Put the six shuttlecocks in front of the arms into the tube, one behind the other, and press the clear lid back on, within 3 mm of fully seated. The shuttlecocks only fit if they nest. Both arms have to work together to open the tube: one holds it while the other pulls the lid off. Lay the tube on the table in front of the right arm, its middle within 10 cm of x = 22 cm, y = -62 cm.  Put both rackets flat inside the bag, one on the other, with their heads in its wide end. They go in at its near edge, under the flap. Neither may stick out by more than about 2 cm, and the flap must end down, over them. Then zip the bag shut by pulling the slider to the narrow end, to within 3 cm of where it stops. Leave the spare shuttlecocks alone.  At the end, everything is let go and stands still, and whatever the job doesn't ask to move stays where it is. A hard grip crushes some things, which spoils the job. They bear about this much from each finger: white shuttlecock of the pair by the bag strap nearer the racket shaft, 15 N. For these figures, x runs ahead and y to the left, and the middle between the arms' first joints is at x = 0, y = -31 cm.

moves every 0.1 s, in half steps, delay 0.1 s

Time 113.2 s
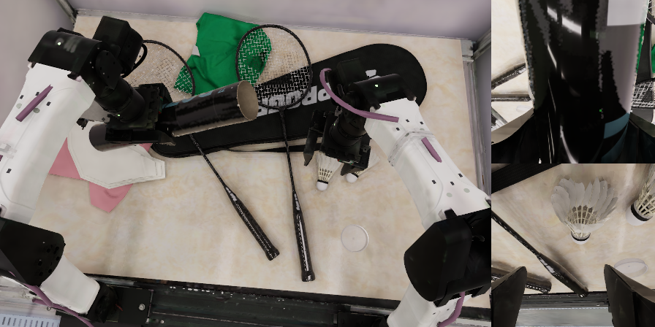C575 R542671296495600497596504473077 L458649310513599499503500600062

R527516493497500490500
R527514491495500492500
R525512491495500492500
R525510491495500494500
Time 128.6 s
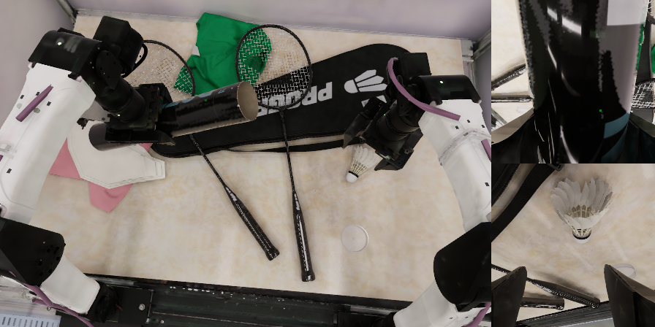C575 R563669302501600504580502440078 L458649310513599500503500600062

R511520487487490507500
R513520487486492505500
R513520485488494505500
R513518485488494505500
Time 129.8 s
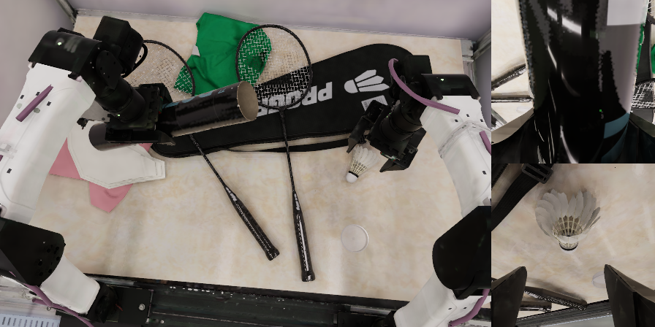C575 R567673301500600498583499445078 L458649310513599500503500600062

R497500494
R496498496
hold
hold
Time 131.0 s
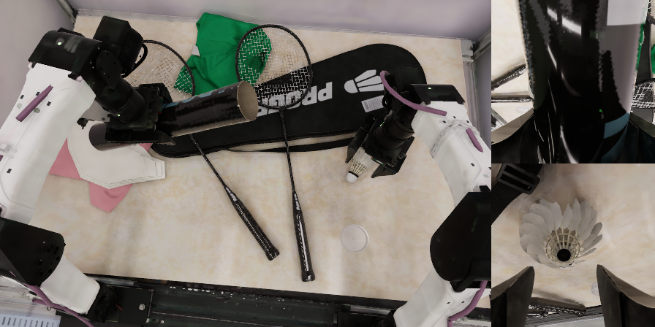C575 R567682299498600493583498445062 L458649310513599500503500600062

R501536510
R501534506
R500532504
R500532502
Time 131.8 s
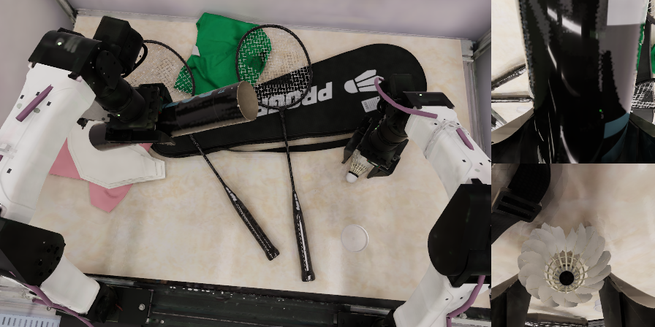C575 R567688300498600496583499445062 L458649310513599500503500600062

R500512500
R500512500
R500508498
R500504500
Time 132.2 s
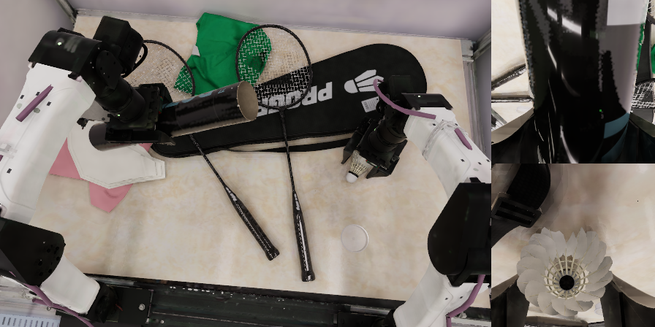C575 R567689300498600496583499445062 L458649310513599500503500600062

hold
hold
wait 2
R500498500500502500495
R500498500500502500495
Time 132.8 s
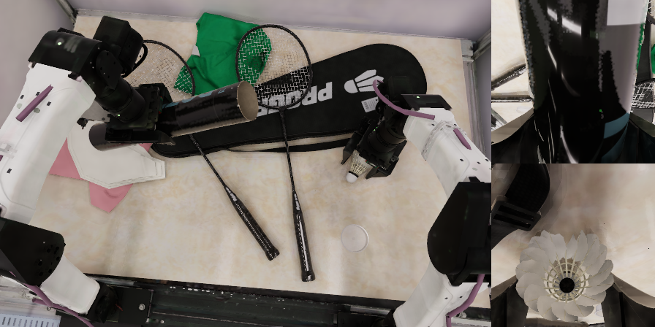C575 R567690300498600496583499444061 L458649310513599500503500600062

R500498500500502500492
R500498500500500500492
R500498500500500500492
R500498500500500500492
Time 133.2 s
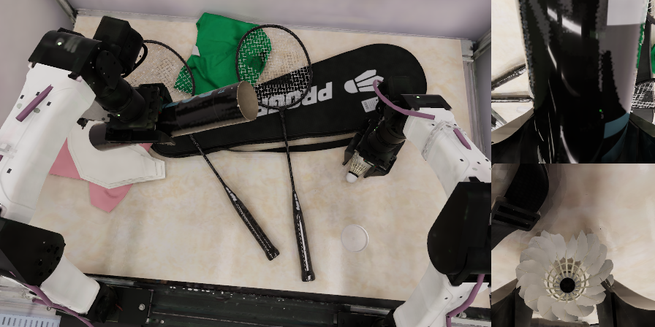C575 R567690300498600496583499444051 L458649310513599500503500600062

R500498500500500500492
R500498500500500500492
R500498500500500500495
R500498500500500500495
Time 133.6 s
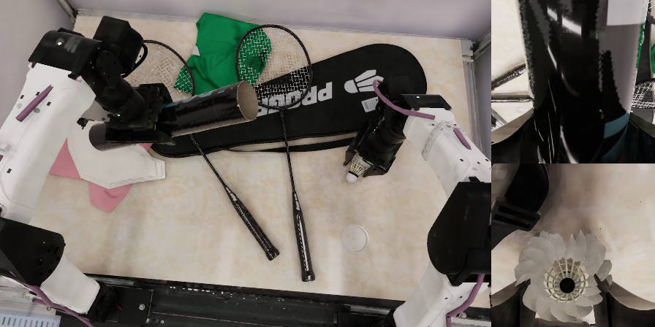C575 R567690300498600496583499444047 L458649310513599500503500600062

R500498500500500500506
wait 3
R500454502
R498408502
R483366508510506501500
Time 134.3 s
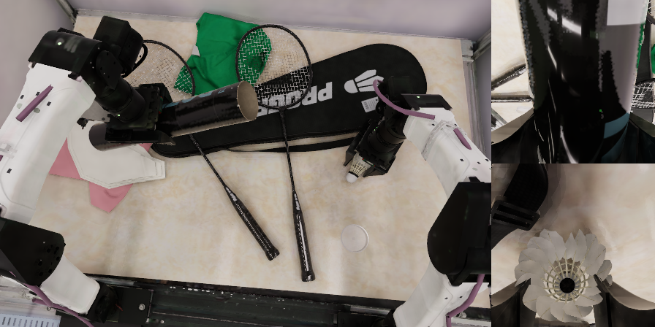C575 R567688300498600495583499444047 L458649310513599500503500600062

R467340511520512502500
R444330506533520505500
R424330506541526506500
R408338507545528508500
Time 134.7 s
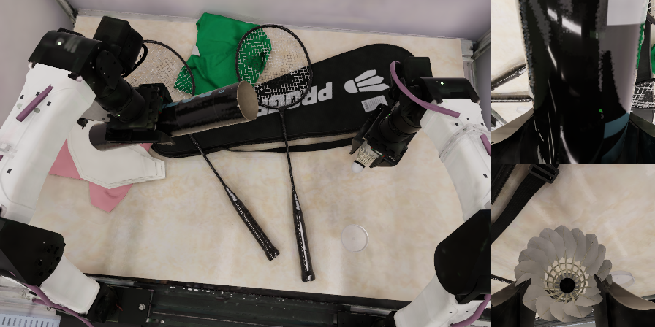C575 R564670302498600504579504438047 L458649310513599500503500600062

R407348511545532508500
R411356515545534508500
R416356521547536507500
R422352522549538507500
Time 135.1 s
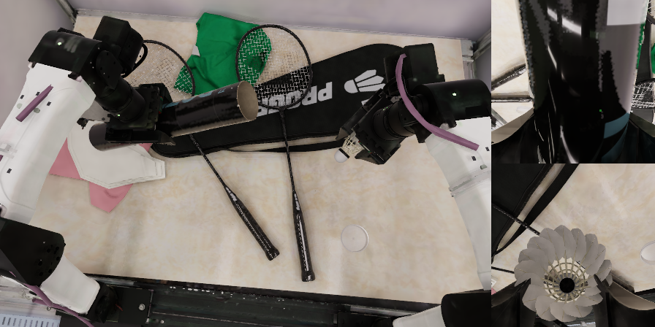C575 R549649302495597524570520432047 L458649310513599500503500600062

R424346522551540505500
R428342521553540505500
R432344521553542505500
R432348519553542505500
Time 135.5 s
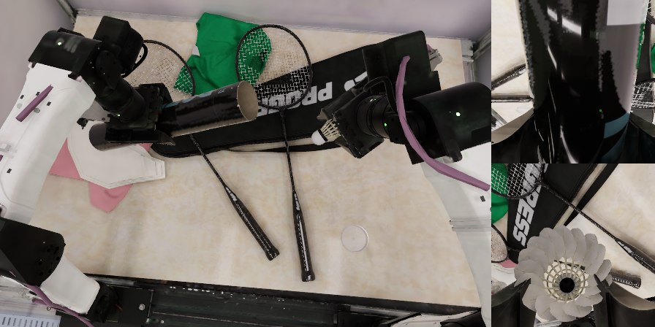C575 R535629305497589545559538429047 L458649310513599500503500600062

R433352517553544505500
R441396516540536502500
R455452517526530499500
R472502517512522495500
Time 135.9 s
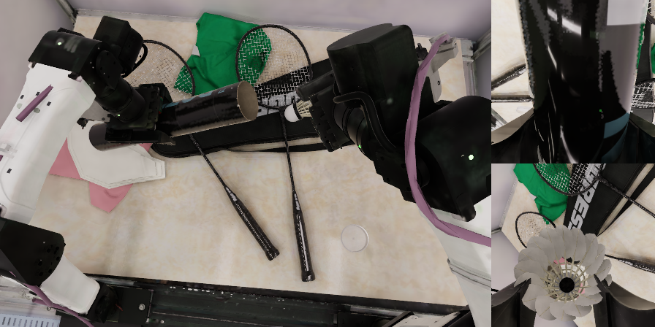C575 R522608306500576565547558433047 L458649310513599500503500600062

R480516518507518493500
R479504514510512495500
R481496512512510497500
R481492512512508497500
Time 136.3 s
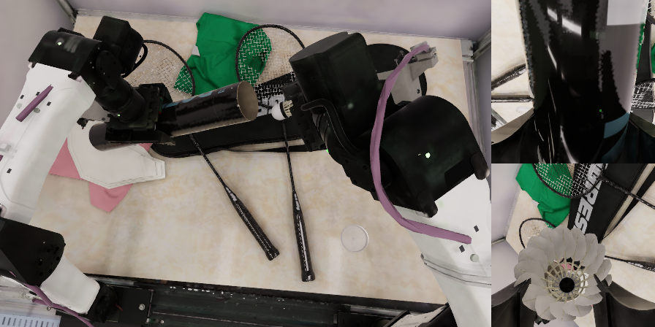C575 R518611306505576565543557430047 L458649310513599500503500600062

R481492512512506497500
R479494514512506497500
R479492514512504497500
R483488514512504499500
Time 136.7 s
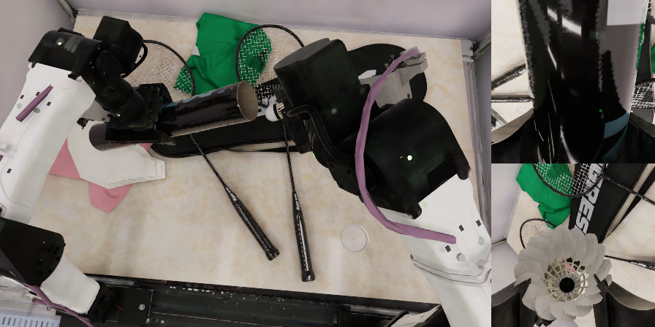C575 R516612306506575565542557430047 L458649310513599500503500600062

R489484515512504499500
R493482515512504499500
R493482515512504499500
R493482513512502499500
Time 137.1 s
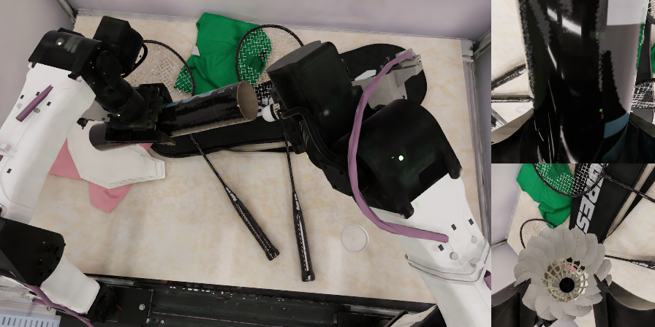C575 R515612306507575566541558429047 L458649310513599500503500600062

R493484513510502497500
R493484513510502499500
R495488511508502499500
R499496506
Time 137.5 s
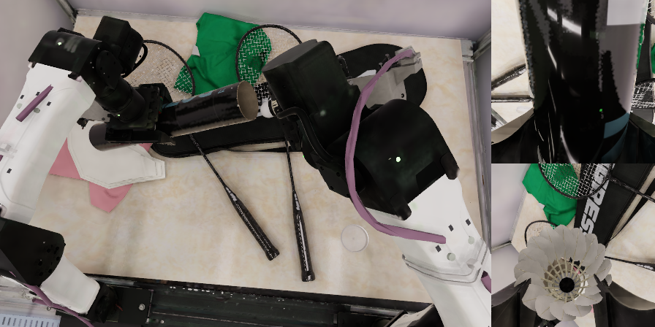C575 R514610308508573568541560431047 L458649310513599500503500600062

hold
hold
hold
R500504498
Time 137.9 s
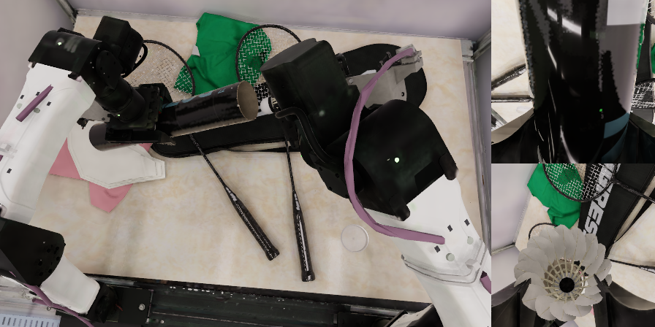C575 R514610308509571569541561432047 L458649310513599500503500600062

R500504498
hold
R500504498
R500504498
R500504498
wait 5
R484512498
R470522499
R460528500
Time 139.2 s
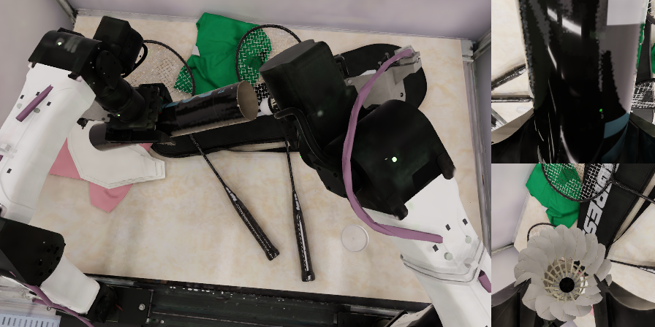C575 R513611308509572569541560432047 L458649310513599500503500600062

R468520503
R477520508
R483516510
R485514510
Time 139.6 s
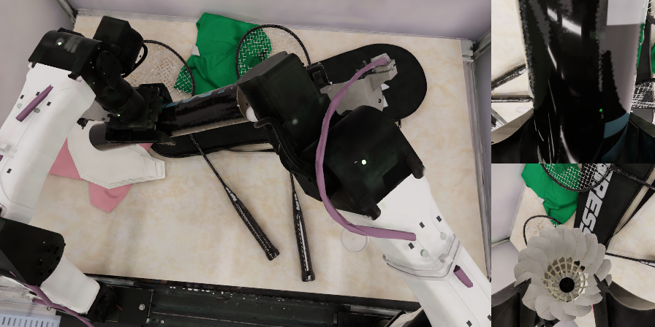C575 R508614307507573568542560432047 L458649310513599500503500600062

R481516508
R481518506
R482520506
R484520504
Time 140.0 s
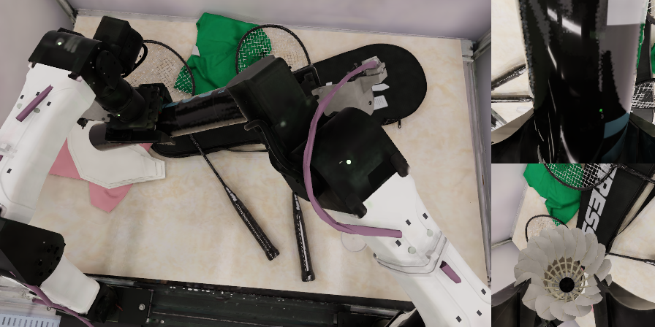C575 R506615308507572569541561432046 L458649310513599500503500600062

R488516503
R494512505
R496508504
R500506504
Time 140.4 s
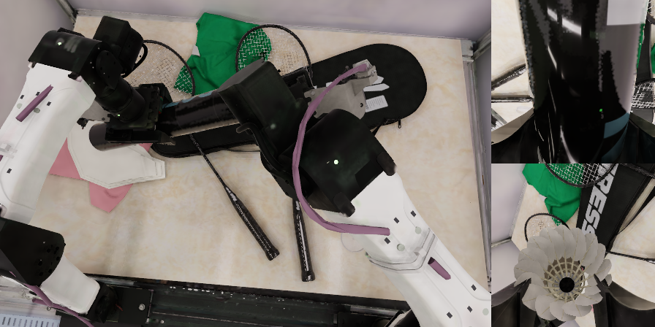C575 R504617308507572569541561432046 L458649310513599500503500600062

R500506504
R500504502
R500504502
hold
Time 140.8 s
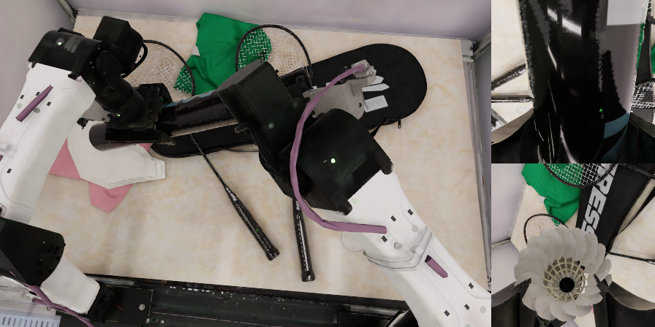C575 R504617308508572569541561432046 L458649310513599500503500600062

hold
hold
hold
hold
R502498500500498500532
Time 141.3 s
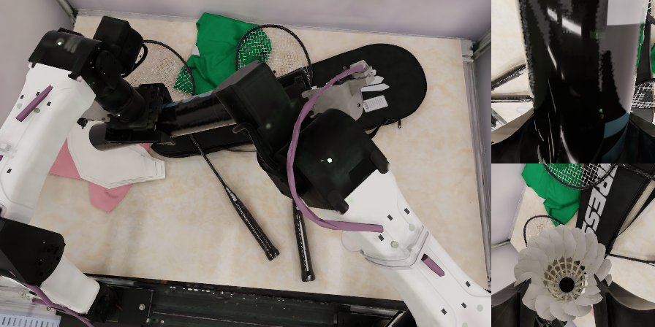C575 R504618308509572569541561432046 L458649310513599500503500600062

R502498500500498500532
R502498500500500500525
hold
hold
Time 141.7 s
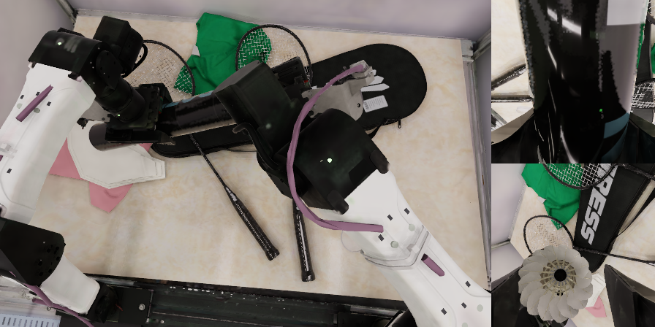C575 R504618308509572569541561432078 L458649310513599500503500600062

hold
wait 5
R529492493498494498500
R557484486496488496500
R570480481495484494500
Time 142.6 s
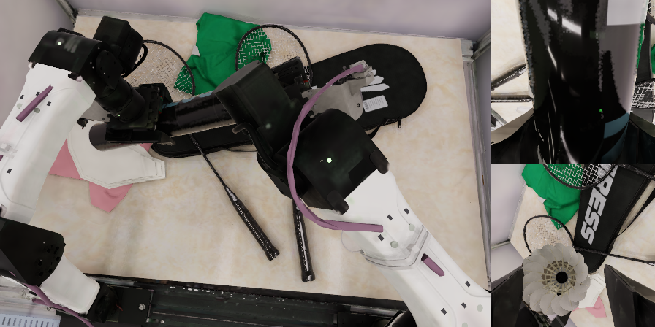C575 R504618309509572569541561432078 L458649310513599500503500600062

R575494464489470491500 L502500498504502500490
R561512452487458487500 L502500496506504499490
R545534443484446485500 L501500494510508499490
R535544444484440485500 L502494496514510499490
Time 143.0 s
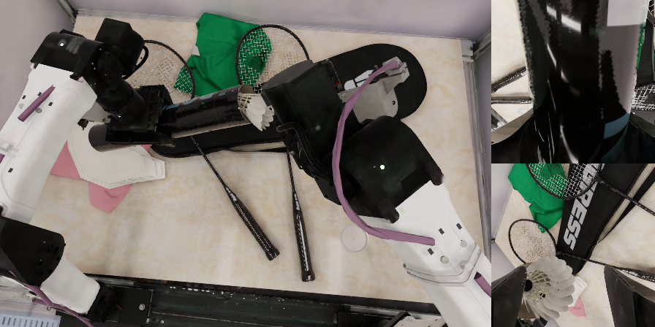C575 R516619304507575566551554433078 L457651309512599498504502600062

R529544447484436485500 L502484498520512496490
R527542449485436487500 L504476500522514496490
R529536453489436489500 L504478498522516496490
R531534453489436491500 L504482496520516498490
